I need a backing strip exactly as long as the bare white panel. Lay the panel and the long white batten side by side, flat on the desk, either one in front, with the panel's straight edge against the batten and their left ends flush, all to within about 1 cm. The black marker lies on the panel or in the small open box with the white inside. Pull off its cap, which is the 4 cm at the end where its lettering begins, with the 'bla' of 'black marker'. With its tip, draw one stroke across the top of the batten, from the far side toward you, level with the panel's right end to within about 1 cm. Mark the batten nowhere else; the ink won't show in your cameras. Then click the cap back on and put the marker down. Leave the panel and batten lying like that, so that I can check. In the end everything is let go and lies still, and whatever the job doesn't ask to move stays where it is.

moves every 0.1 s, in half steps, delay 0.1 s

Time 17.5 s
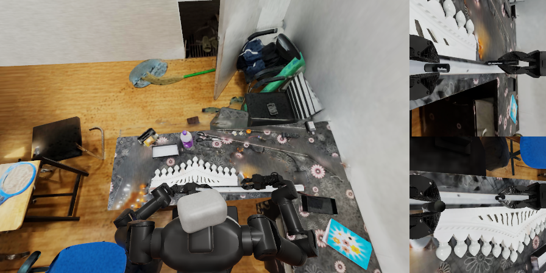C567 R550829303436576502502500600014e600759219 L501841296592539504504501400015e392772238

R500502498 L490522490
R498504498 L490522490
R498506498 L490522492
R498508496 L490522492
R498506498 L490522490
R498504498 L490522490
R500504500 L490522492
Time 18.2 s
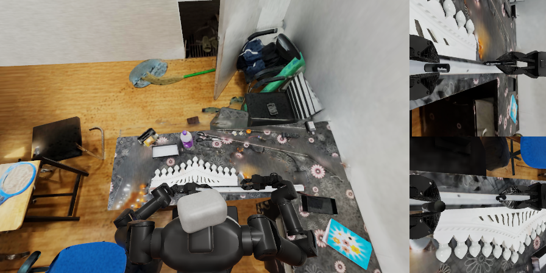C567 R550831303436576501502500600014e600759219 L501841296592539504504501400015e392772238

R500504500 L490522492
R500504500 L490522490
R500504500 L490522490
R500504500 L490522492
R500504500 L490522492
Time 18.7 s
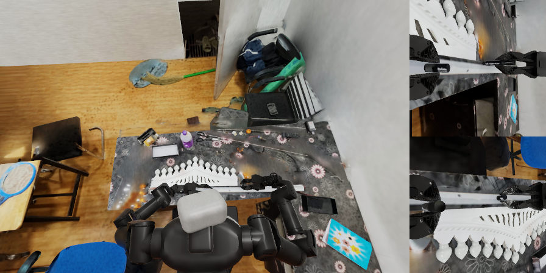C567 R550832303435576502502500600014e600759219 L501841296592539504504501400015e392772238

R500506498 L490522490
R500500500 L490522490
R500500500 L490522492
L490522492
L490522490
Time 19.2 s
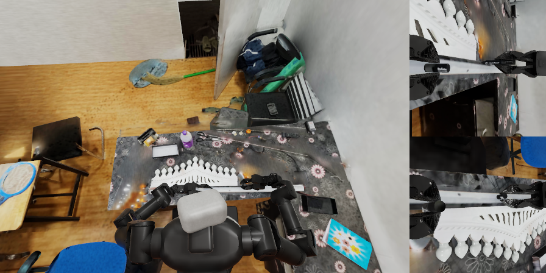C567 R550832303435576502502499600014e600759219 L501841296592539504504501400015e392772238

L490522490
L490522492
R500502498 L490522492
R500502496 L490522490
R502502492 L490522490
R501500488 L490522492
R501500484 L490522492
R501500482 L490522490
R501500482 L490522490
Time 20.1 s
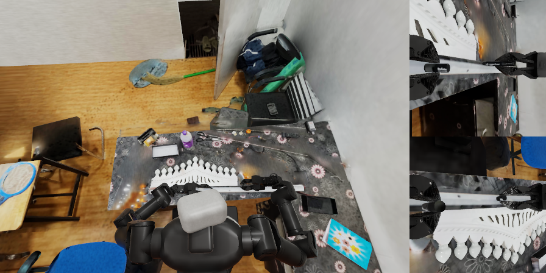C567 R550831302436576502502499600014e600759218 L501841296592539504504501400015e392772238

R501502480 L490522492
R501502480 L490522492
R501502480 L490522490
R501504482 L490522490
R501504484 L490522492
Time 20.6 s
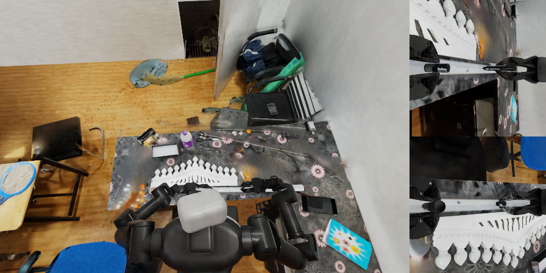C567 R550831298435576501502500600014e600758215 L501841296592539504504501400015e392772238

R501504486 L490522492
R501504484 L490522490
R501504486 L490522490
R501502486 L490522492
R501492488 L490520492
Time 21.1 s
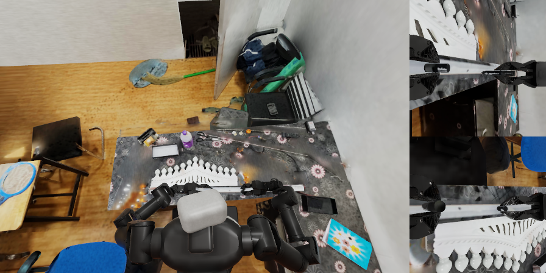C567 R550832294435576501502500600014e600757212 L501841296592539504504501400015e391772238

R502482490 L490518492
R486464497502500502490 L492502494
R472448501500500504490 L492488496
R436440509500498510490 L478468505
R409440516501498514490 L469450513
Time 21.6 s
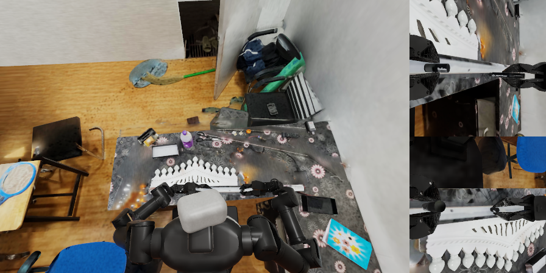C567 R544823294434575501502500600014e599757211 L499838296591541504504499400015e388769238

R385440519503496516490 L443452521
R377440522503494516490 L427456523
R373440524503494518490e462550542 L415462528
R373438526503496518490e452554546 L415460526e461466490
R371438524501496518490 L419464524e467468489
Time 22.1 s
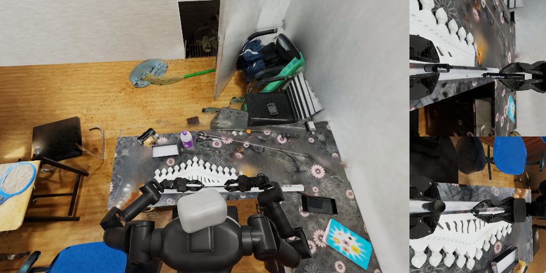C567 R515809299424565500500501600014e592765219 L482827302591541503504499400015e379761238

R371438524503494518490 L425466523
R373438524503496518490 L449478516
R375438522503496518490 L466488510
R391450519503496516490 L484496503
R407466516501496514490 L492500500
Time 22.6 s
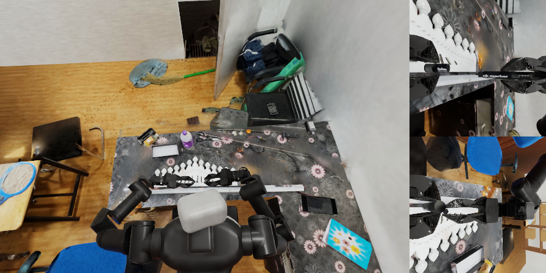C567 R484795304415553497497500600014e580775232 L471821306591541504504500400015e373756237

R442486511500498508490
R470498505
R490504502
R496502500
hold
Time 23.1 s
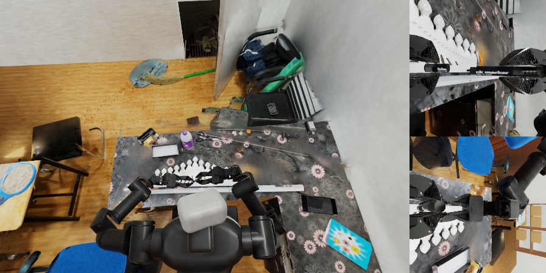C567 R476794306414550497496500600014e574778237 L470821306591541504504500400015e373756237

hold
R498502502
R498504504
R496510504
R494514504
R492518500
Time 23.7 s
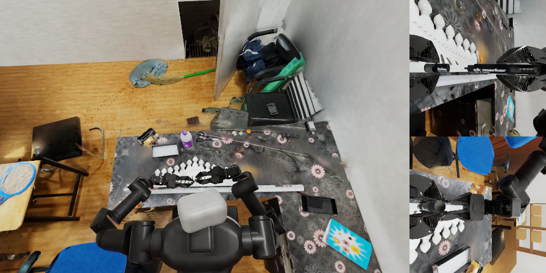C567 R476796306413550497496500600014e574778237 L470821306591541504504500400015e373756237

R490522500
R490528498
R490534498
R490534498
R490534498
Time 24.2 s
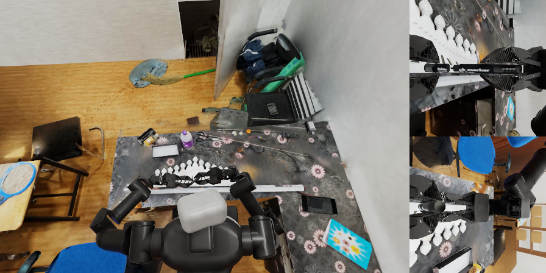C567 R473802306413550497496499600014e572779236 L470821306591541504504500400015e373756237

R490532498
R490530498
R492528500
R492530498 L506494500
R494528498 L510488500
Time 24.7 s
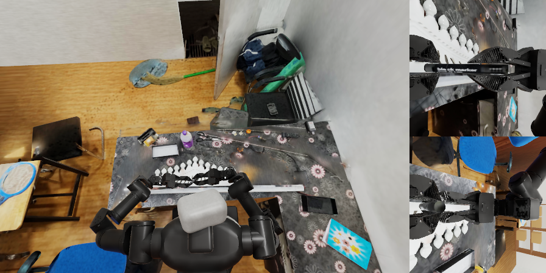C567 R470808306413549497495499600014e571779235 L469823306590543504505499400015e373755236

R496524498 L512486499502502494490
R502516498 L514482499504502494490
R506508500 L518478499504502494490
R510494500 L518478501504502494490
R516480499 L516478501504504494490
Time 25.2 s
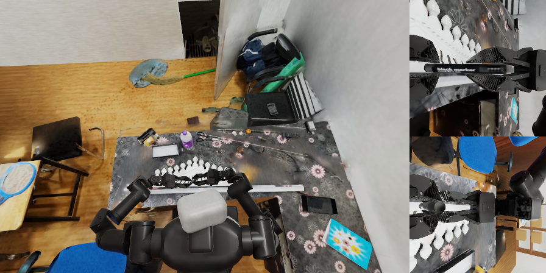C567 R470808306413549497496499600014e571779235 L469824306590543504505499400015e373756236

R514478501 L514482501502502494490
R512480501 L506490502
R506488502
R504492502
R502496502 L498504502
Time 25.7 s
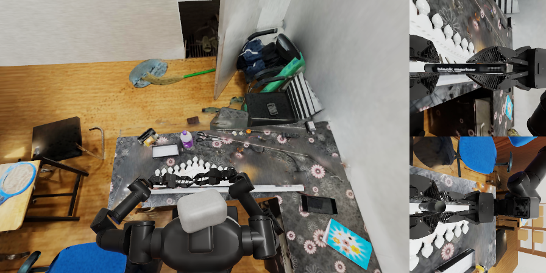C567 R472805306414550497496500600014e572779235 L471821306592540503504500400015e373756236

R502496502 L496504502
R502496502 L496504502
R502496502 L496504502
R502496502 L496504502
R502496502 L496504502
L496504502
L496504500
L496506500
L496506500
R500502500500500500528 L496506500
R498504500500500500528 L496506500
R498506500500500500524 L496504500
R498510498500500500510
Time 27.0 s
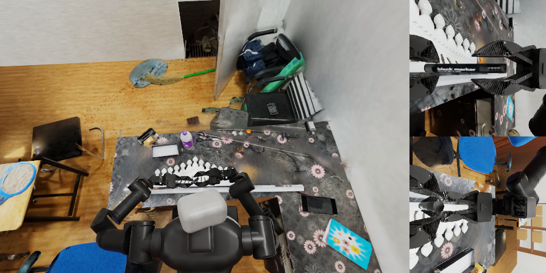C567 R472804306413550497496499600039e572779235 L470822306591541504504500400015e373755236

R510502500 L496498500500500502490
R522494497 L490500500
R538480498 L458506498499498512490
R548472498 L428512495497494522490
R552468502 L392514493495492532490
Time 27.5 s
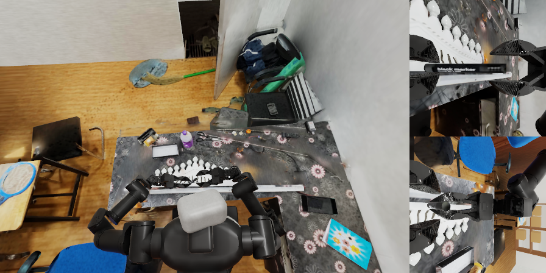C567 R479799307413549497496499600042e575778234 L462824305587549505507499400015e369749236

R550470500 L373518488494492536490
R536480500 L363520488492490538490
R524490499 L365520486492490538490
R510500496 L365520486492492538490e474422493
R504506496 L365520486492492538490e482428497
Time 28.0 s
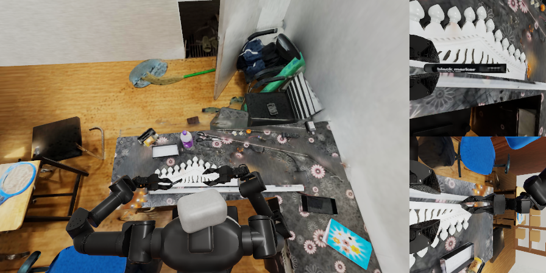C567 R487793307413549497496498600042e579776234 L428830302565575507517495402015e359729234

R500508496 L367520488494490538490
R500508496 L365520488494490538490
R500508496 L365520486492492538490
R500508496 L365522486492490538490
R500508496 L363522486492490538490
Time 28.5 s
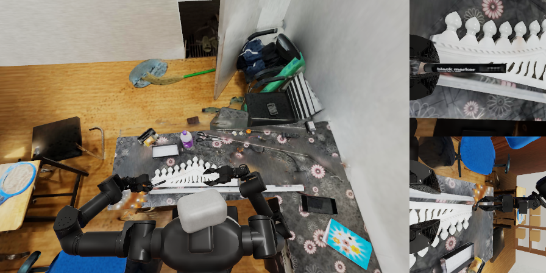C567 R487794307413549497496498600042e580776233 L393835299535593507527497404015e357715235

R500508496 L365522486490490539490
R500506498 L371524488492490536490
L382526493494490534490
L414536492493492530490
L448544496493494522490
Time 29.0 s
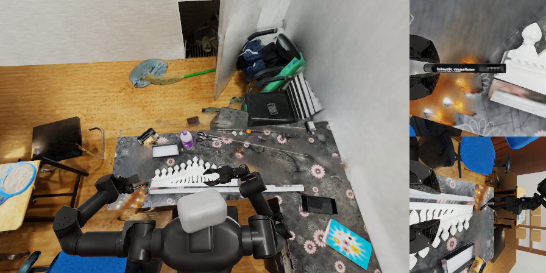C567 R487794307413550497496499600042e580776233 L360842296501600500535500406015e357718234

L488546501497498512490
L502542506498498506490
L508530502
L504518504
L502506504502500500522
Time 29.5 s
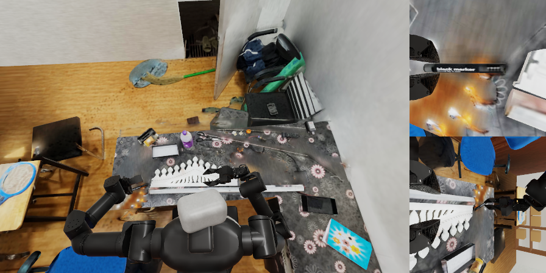C567 R487794307413550497496499600042e580776233 L358851296494600498536500407015e359730233

L504502502502500500522
L504500500500500498519
L502498500500500498507
hold
Le502508496
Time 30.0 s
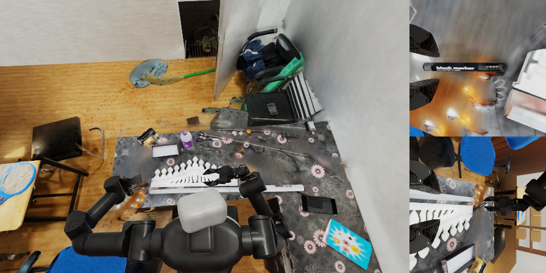C567 R487795307413550497496499600042e580776233 L359851296495600498536500407035e360731233

Le502510496
L504502502
L504492502
L502484502
L502454504
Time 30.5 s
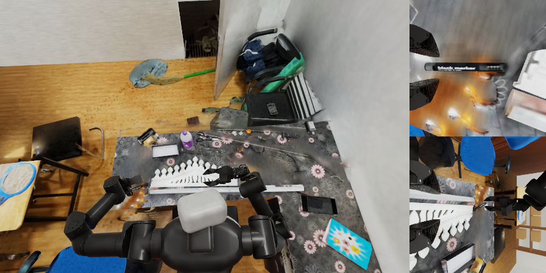C567 R487795307413550497496499600042e580776233 L359850296495600498536500407035e359727233

L502430502
L498414506
L496412504
L496430502
L496452500
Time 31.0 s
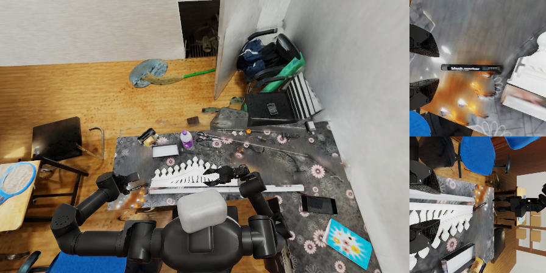C567 R487795307413550497496499600042e580776233 L358831296495600499537501407035e357709237

L502480498
L502492502
L504500500
hold
hold
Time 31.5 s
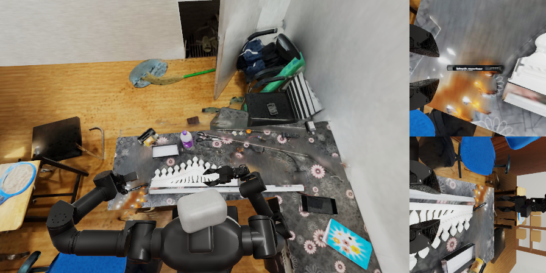C567 R487795307413550497496499600042e580776233 L358829296495600498536500407035e357703238

hold
hold
hold
hold
hold
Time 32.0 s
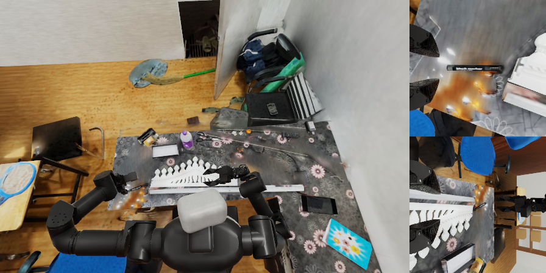C567 R487795307413550497496499600042e580776233 L359829296495600498536500407035e357703238

hold
hold
hold
hold
hold
